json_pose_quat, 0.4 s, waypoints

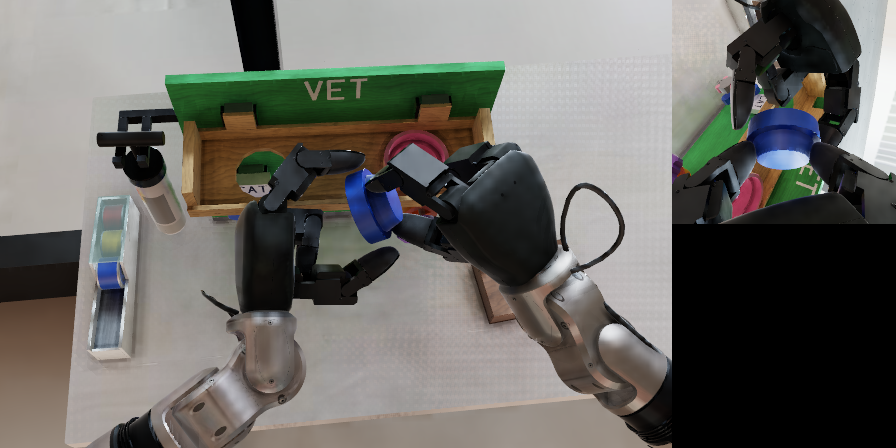R 308 -14 274, 48 71 -52, 31 42 85, 41, tips -13 58 129, -14 108 127, -47 42 59. L 307 5 270, 32 -95 -3, 84 26 48, 67, tips 13 45 126, 13 123 134, 45 42 55. Camera 51 56 776, 43 -4 -90, -10 -100 0
{"right": {"position": [0.308, -0.014, 0.274], "rotation": [0.140, 0.267, 0.830, 0.470], "gripper": 0.041, "thumb": [-0.013, 0.058, 0.129], "index": [-0.014, 0.108, 0.127], "middle": [-0.047, 0.042, 0.059]}, "left": {"position": [0.307, 0.005, 0.270], "rotation": [0.647, 0.551, 0.462, -0.254], "gripper": 0.067, "thumb": [0.013, 0.045, 0.126], "index": [0.013, 0.123, 0.134], "middle": [0.045, 0.042, 0.055]}}

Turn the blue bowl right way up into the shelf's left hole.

{"right": {"gripper": 0.022}, "left": {"position": [0.308, 0.004, 0.270], "rotation": [0.647, 0.549, 0.463, -0.258], "gripper": 0.038, "thumb": [0.011, 0.049, 0.126], "index": [0.012, 0.119, 0.134]}}
